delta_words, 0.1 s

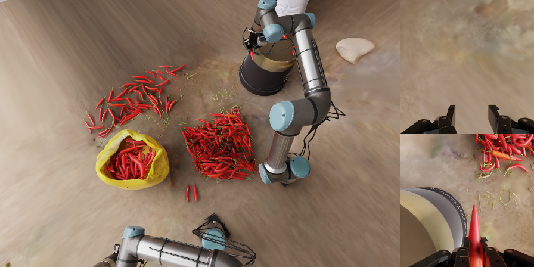R 294 966 811, 0 100 0, -99 0 -16, 17. L -374 1111 -263, 0 100 0, -4 0 -100, 49. Camera 1328, 0 95 31, 100 0 0

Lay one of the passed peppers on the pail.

R right 111 up 34 away 33 tipaway 0 open 1 L right 0 open 1
